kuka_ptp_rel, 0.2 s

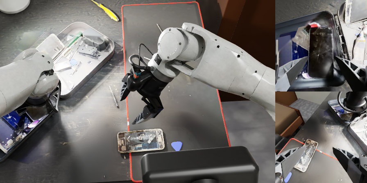R joints -25 -65 16 -81 15 23 72, 390 65 108, -23 53 -82, 91 41 0, 79. L joints 3 -35 23 -86 -151 9 63, 464 359 32, 21 27 -94, 62 -78 -9, 79. Camera -38 73 910, 52 -3 -86, -6 -100 0

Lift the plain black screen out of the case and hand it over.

R: GRIP(79.5)
L: PTP_REL {A1 0.00, A2 -0.01, A3 -0.03, A4 0.05, A5 -0.09, A6 -0.03, A7 -0.08}
L: GRIP(60.0)
